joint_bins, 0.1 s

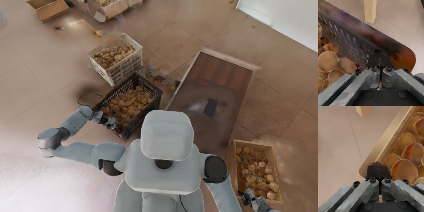R joints -132 65 78 79 14 25 -63, -32 -535 185, 50 30 -81, 52 -86 0, 0. L joints 21 -13 47 -79 -38 -25 64, 339 319 267, -2 -74 -67, -100 2 1, 0. Camera -171 17 1520, 50 2 -86, 7 -100 1

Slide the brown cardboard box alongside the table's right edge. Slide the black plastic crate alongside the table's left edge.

128 128 128 128 128 128 128 0 128 128 128 128 128 128 128 0
